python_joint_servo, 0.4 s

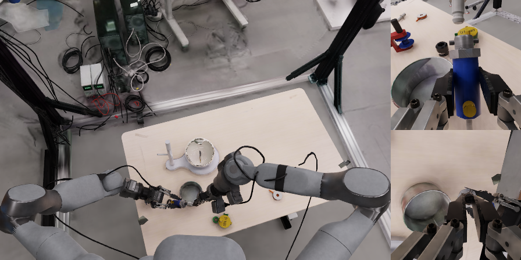R joints 38 50 -91 113 -29 38 -26, 313 5 161, -16 47 -86, -40 77 50, 12. L joints -9 -35 92 -87 -47 -38 37, 330 70 82, -11 -90 -42, -98 17 -11, 26. Camera 35 15 1315, 46 1 -89, 6 -100 2
right.servo_j([0.661, 0.865, -1.594, 1.966, -0.499, 0.655, -0.451])
right.gripper.move(0.012)
left.servo_j([-0.152, -0.615, 1.610, -1.520, -0.816, -0.656, 0.652])
left.gripper.move(0.026)

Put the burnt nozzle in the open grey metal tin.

right.servo_j([0.699, 0.865, -1.621, 2.011, -0.257, 0.429, -0.620])
right.gripper.move(0.000)
left.gripper.move(0.000)
